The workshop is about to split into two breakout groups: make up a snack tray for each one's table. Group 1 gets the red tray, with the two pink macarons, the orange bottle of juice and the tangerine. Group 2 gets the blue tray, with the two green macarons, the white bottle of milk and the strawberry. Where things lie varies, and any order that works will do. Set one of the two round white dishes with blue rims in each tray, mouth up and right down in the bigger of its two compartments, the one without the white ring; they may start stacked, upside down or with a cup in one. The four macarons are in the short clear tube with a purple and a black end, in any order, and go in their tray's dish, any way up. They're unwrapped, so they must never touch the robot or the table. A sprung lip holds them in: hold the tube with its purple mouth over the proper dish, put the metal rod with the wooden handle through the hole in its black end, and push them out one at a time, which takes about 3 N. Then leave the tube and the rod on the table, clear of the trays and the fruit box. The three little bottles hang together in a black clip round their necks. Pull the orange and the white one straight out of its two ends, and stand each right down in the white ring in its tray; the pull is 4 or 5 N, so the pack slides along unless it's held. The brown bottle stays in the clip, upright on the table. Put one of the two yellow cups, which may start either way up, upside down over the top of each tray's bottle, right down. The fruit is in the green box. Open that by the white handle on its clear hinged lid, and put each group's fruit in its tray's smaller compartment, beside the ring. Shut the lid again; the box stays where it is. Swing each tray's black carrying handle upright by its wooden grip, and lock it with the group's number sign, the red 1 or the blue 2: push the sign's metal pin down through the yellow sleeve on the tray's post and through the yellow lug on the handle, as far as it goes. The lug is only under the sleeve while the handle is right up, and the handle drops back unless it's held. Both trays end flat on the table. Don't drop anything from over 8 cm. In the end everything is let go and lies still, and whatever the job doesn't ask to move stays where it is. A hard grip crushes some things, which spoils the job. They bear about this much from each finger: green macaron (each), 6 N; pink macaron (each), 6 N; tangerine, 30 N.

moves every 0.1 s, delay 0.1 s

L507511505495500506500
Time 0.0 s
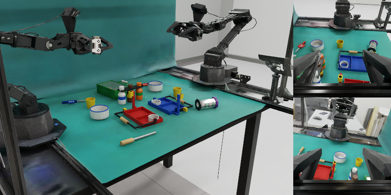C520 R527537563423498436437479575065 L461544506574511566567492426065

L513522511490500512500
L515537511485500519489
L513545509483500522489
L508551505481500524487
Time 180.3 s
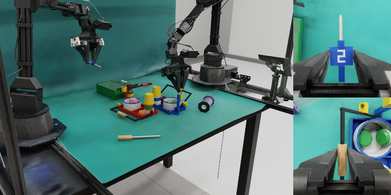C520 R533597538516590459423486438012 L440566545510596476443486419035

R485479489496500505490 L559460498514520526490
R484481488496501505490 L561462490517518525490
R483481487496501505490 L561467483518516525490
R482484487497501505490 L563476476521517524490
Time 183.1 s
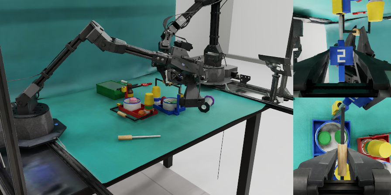C520 R520587528504586450426469440012 L532576516491544589401501490035

L502490499
L502491500
L501491500
L501492501
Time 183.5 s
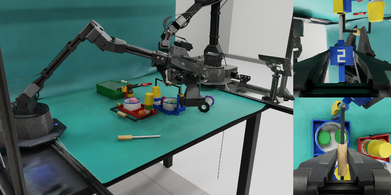C520 R520587528504586450426469440012 L533576515492545589401502490035

L501495500
L500497500
hold
hold
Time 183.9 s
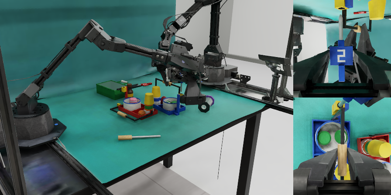C520 R520587528504586450426469440012 L533574515492544589401503490035

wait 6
L499503498
L499505495
L499504496
L498504497
L498504500
L497504501
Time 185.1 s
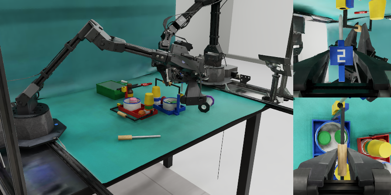C520 R520587528504586450426469440012 L533574514493544589401504490035

L498504500
L498503501
L498503501
L498502500
L499501501
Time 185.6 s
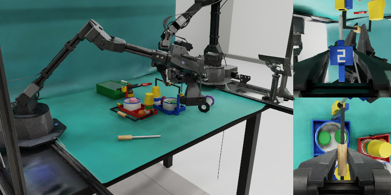C520 R520587528504586450426469440012 L533575514492544589401503490035

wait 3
L500503501
L499507501
L500509500
L500510500
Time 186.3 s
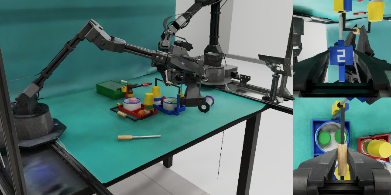C520 R520587528504586450426469440012 L533576514492544589401503490035

L500510500
L500510500
L500509501
L500509501
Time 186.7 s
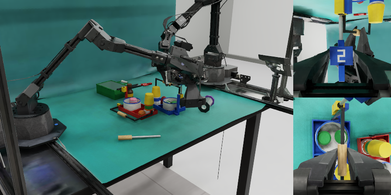C520 R520587528504586450426469440012 L533576514493544589401504490035

L500509501
L500508501
L500508501
L500508501
L500508501
L500506500
L500504499
L500502499
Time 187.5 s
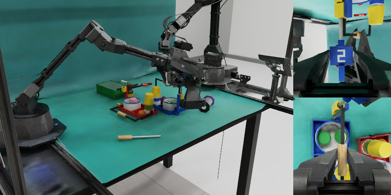C520 R520587528504586450426469440012 L533578514493544589401503490035

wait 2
L499509499
L499516500500500501490
L500518500
L500516500
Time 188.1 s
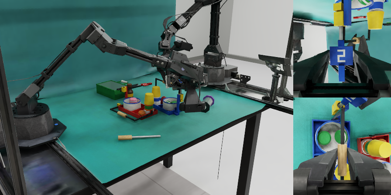C520 R520587528504586450426469440012 L533582514492544589401503490035

L500512501
L500511500500500500490
L500506500
L500502500
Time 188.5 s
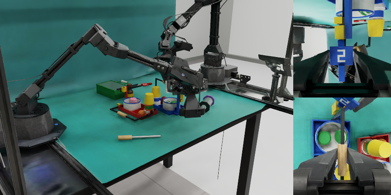C520 R520587528504586450426469440012 L533586514492544590401503490035

hold
hold
R499494499499500501514 L501497500500500499516
R498489499498500502514 L503493500500500498516
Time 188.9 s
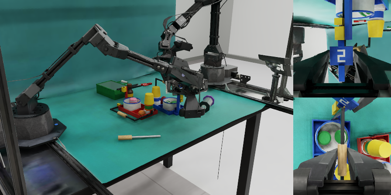C520 R520587528504586450426469440013 L533586514492544590401503490037

R496476506498501503512 L507473489500500495507
R495462513497502503500 L511453478500500492500
R484457526497512500506 L508432478501500493491
R473459534496521497505 L503418481501501495492
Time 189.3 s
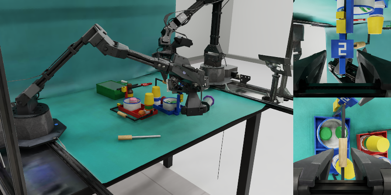C520 R519581531503587450425469441027 L534581512492544589401505489045

R463463543495530496511 L491427490500495490485
R460466547495535495509 L480442497499488483488
R463474551495538493511 L476469500499480472491
R467481554494539492507 L475491502499475463500
